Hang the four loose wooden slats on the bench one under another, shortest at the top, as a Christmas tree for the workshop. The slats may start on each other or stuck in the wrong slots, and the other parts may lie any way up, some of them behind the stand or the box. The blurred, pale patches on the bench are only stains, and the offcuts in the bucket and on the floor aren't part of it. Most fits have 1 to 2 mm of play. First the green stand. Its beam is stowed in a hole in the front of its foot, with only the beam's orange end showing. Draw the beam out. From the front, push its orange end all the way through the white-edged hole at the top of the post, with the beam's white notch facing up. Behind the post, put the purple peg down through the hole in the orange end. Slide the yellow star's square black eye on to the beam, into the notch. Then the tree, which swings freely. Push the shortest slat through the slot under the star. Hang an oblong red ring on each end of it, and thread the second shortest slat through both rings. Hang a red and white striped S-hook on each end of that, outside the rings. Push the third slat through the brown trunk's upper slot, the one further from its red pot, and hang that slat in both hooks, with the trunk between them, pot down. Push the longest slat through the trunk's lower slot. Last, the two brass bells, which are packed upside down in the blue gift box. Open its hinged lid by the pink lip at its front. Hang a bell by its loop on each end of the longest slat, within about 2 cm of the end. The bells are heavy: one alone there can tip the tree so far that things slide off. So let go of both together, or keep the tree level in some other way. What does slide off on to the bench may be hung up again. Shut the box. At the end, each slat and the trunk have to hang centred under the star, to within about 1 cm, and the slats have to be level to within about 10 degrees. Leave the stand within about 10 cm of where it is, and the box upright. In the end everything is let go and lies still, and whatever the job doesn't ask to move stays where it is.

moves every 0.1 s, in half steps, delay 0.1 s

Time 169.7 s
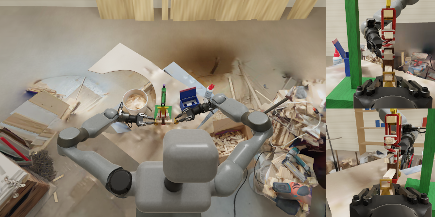C562 R519798391410530467466501594027e621723348 L487800389598517498498501400027e384730327

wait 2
R490500501503500495490
R483498501505498488490
R480496498505498488490
R480498498504498492490
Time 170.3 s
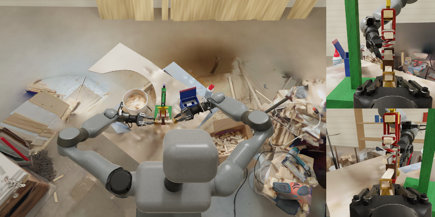C562 R516798392412536468466501594027e621721348 L487799389598517498498501400027e384730327

R489504493
R494508490
R498510488
R498510488
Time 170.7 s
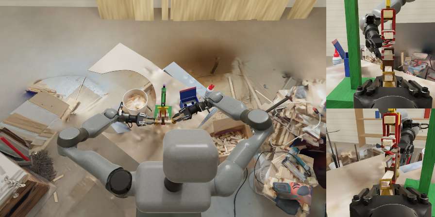C562 R514798390413537468465501594027e621720348 L487799389598517498498501400027e384730327

R498508491499512508490e526522478
R498506491496522517490e542534462
R503508487492526522490
R502506490494526521490
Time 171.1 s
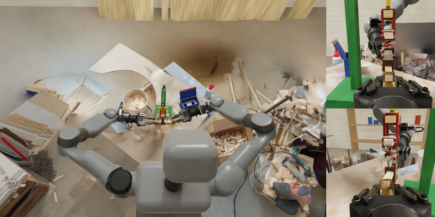C562 R513799390407528478477499597027e626724344 L487799389598517498498501400027e384730327

R499504493496520517490
R498504494497516513490
R496502498499514511490e519532473
R495502497499512511490e521536472
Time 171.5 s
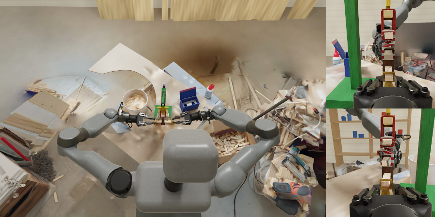C562 R512799390402519490489499599027e630728338 L487799389598517498498501400027e384730327

R496502498497514513490
R495504497497514513490
R495504497498512510490
R493502498498512510490
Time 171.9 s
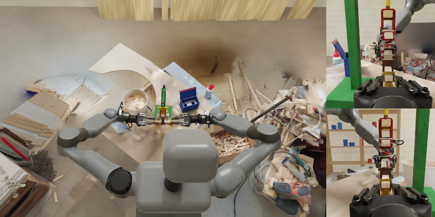C562 R511799390401511499499499600027e633733335 L487799389598517498498501400027e384730327

R497500497500508506490e512526480
R500502494e509520482
hold
hold
